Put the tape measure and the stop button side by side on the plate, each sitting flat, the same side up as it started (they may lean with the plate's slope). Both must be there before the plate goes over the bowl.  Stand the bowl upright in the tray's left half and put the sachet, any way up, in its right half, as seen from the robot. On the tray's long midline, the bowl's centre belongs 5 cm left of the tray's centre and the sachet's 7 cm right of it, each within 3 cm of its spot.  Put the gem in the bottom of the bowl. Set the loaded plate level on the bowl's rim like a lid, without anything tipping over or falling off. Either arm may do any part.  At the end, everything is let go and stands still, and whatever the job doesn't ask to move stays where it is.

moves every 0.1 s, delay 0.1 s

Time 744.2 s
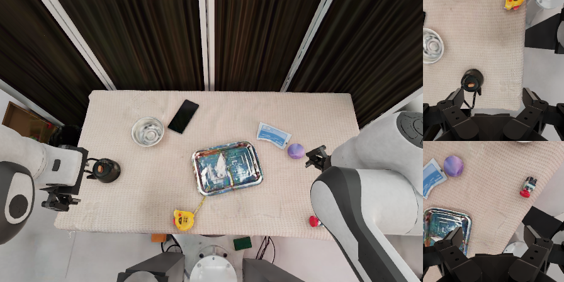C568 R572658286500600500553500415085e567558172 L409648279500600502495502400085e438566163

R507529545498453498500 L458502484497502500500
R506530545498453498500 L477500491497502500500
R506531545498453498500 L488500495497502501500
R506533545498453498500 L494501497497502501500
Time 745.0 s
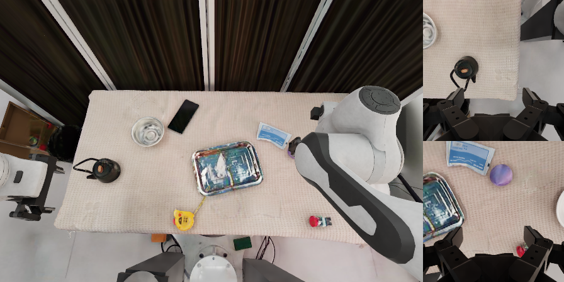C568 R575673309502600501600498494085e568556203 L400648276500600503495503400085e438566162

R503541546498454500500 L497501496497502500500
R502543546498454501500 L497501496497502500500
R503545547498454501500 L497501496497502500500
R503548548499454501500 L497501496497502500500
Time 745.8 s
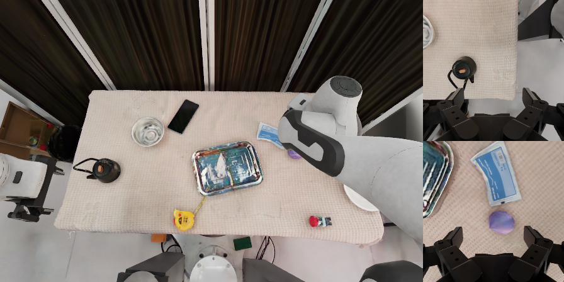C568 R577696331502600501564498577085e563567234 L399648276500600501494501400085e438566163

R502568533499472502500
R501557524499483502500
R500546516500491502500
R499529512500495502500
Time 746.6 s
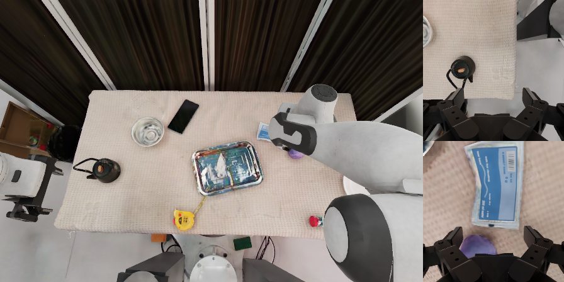C568 R578715339502600500544499590085e564579249 L399648275500600500494500400085e438565164

R498506504
R498507503
R499506503
R499506503
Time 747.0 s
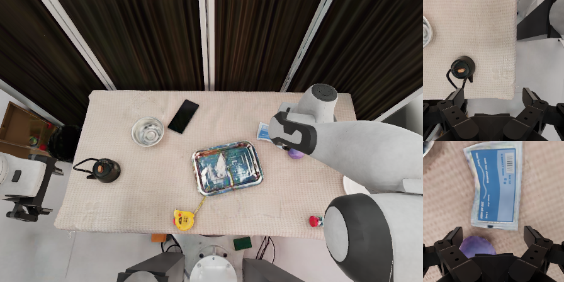C568 R577716339502600500544500590085e564579249 L399648276500600500494500400085e438565164

R499505503
R499505503
R499505502
R499505502
R499505502
R499504502
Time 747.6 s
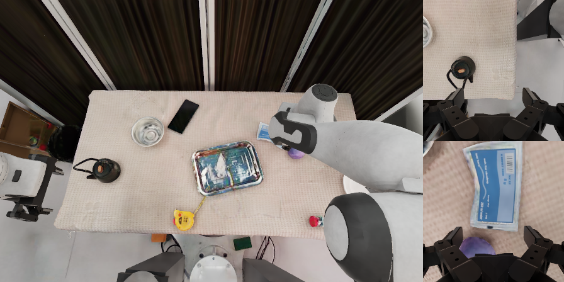C568 R577716339501600500544500590085e564579250 L399648276501600500494500400085e438565164

R499503502
R499503502
R500503502
R500503501
R500502501
hold
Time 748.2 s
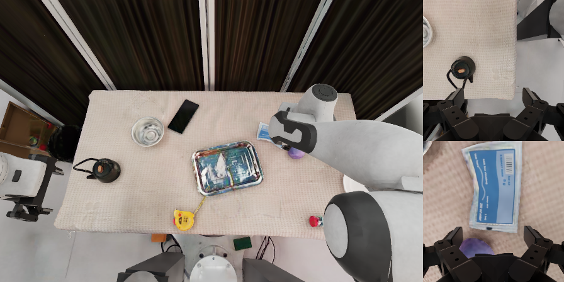C568 R577717339500600500544500590085e565580250 L399648276501600500494500400085e438565164

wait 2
R496506505501500501500
R493511510503501501500
R494512510
R496511508
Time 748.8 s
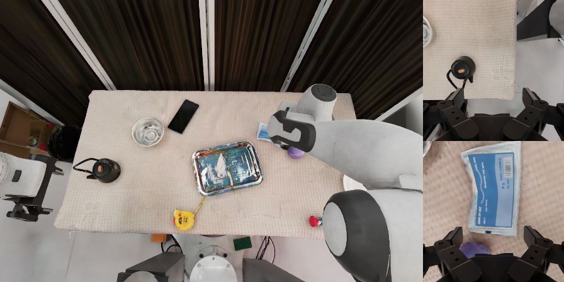C568 R576718341499600501544499590085e565581251 L399648276501600500494500400085e438565164

R499509505
R500507503
R501506503
R501506502
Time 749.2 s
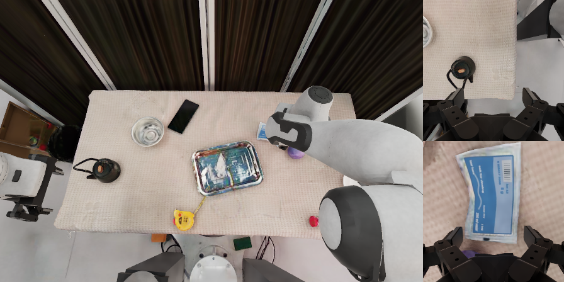C568 R575721342499600501544499590085e565583253 L399648276501600500494500400085e438565164

R500506502
R500507502
R500507503
R500507503
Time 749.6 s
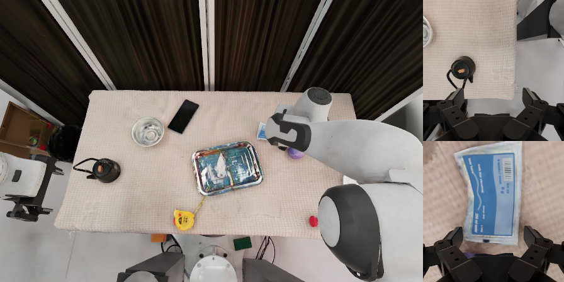C568 R575723342499600501544499590085e565583254 L399648276501600500494500400085e438565164

R500507503
R500507503
R501505499500500499500
R501503496498500499500
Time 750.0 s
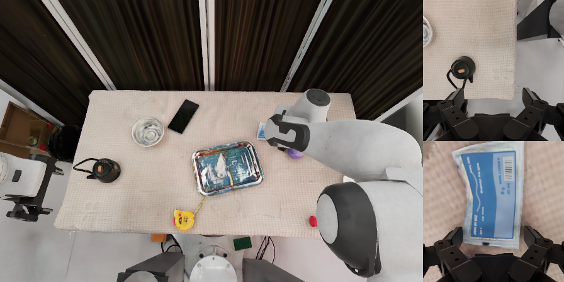C568 R575724341499600501544499590085e565584255 L399648276501600500494500400085e438565164

R501502497
R501500497
R501500498
R501499498
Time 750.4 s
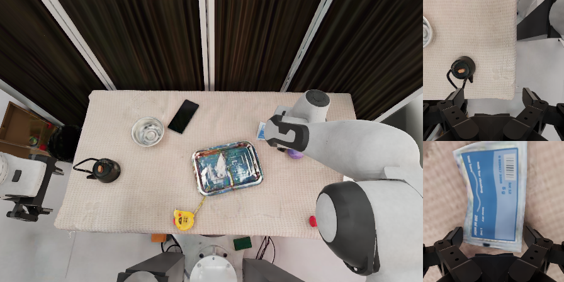C568 R575725341499600501544500590085e565585255 L399648276501600500494500400085e438565164

R501499498
R501499498
R501499498
R501499498
R501499498
R501499498
R501499499
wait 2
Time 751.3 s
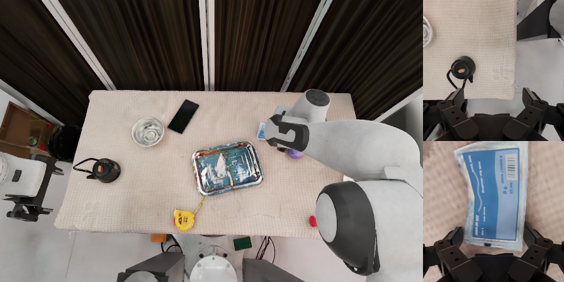C568 R575725341499600500544501590085e565585255 L399648276501600500494500400085e438565164

hold
hold
hold
hold
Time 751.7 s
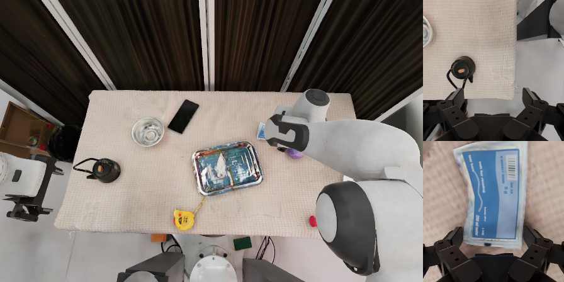C568 R575725341499600500543501590085e565585255 L399648276501600500494500400085e438565164

R501500499500501499494
R501500499500501500494
hold
hold
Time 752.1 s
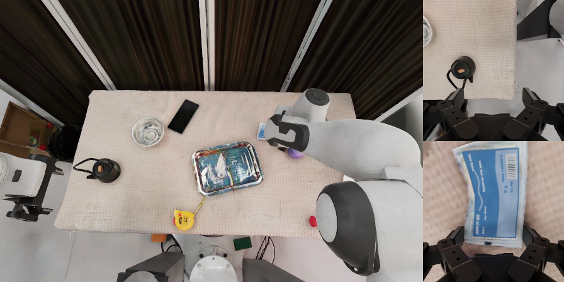C568 R576725341500600500544500590079e565585255 L399648276500600500494500400085e438565164

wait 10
R500495499
R500490500
R500480499
R500469497499499500500
R499458495
R499449493498499499500
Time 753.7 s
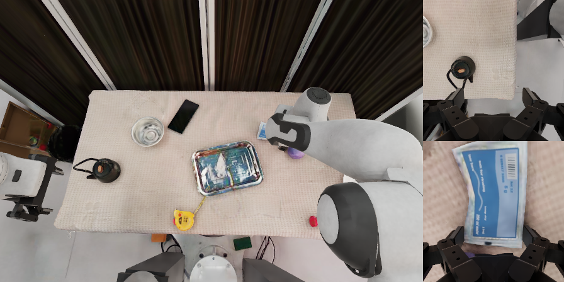C568 R576721341499600498544502590079e565582253 L399648276500600500494500400085e438565164

R488446484499505499494
R476447474499512499494
R457458459500523499494
R443468447500530499490
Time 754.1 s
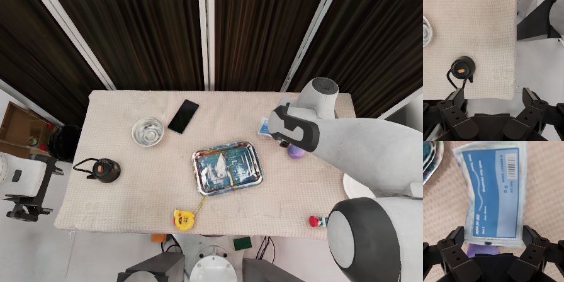C568 R571709337499600497554503584079e563575245 L399648276500600500494500400085e438565164

R435480439501535499490
R434488437502537498490
R436496440504539498490
R438501442505539498490
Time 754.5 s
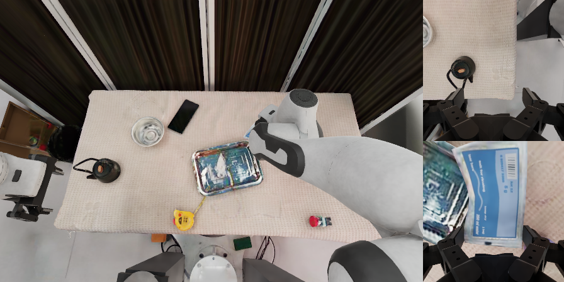C568 R551707320499600495582504557079e557568235 L399648276500600500494500400085e438565164

R444507447505537498490
R448511452505534498490
R462511465505526499490
R475509477504518499490
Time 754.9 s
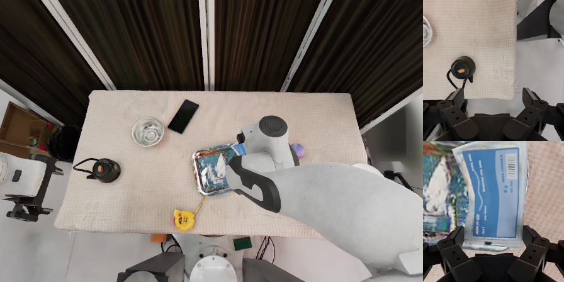C568 R533712305500600496597501524079e552566230 L399648276500600500494500400085e438565164

R488503489504510500490
R496498499504505500490
R499496503504502500490
R499495504504500500490
